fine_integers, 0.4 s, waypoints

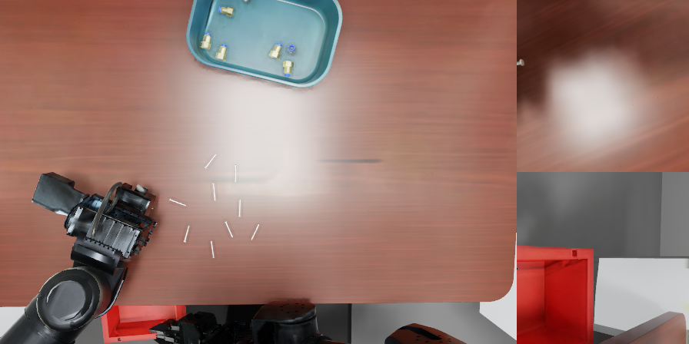R -76 188 -60, -5 87 -49, 100 7 1, 4. L 193 193 14, 6 -2 -100, 91 -42 6, 0. Camera 301 -6 855, -7 -1 -100, -1 -100 1
-7558,18830,-6010,-15094,-16326,-8954,356,19270,19279,1439,26022,16670,572,0

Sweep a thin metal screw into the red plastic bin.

-7584,18821,-6003,-15099,-16302,-8947,0,11869,21718,1338,23751,19871,600,0
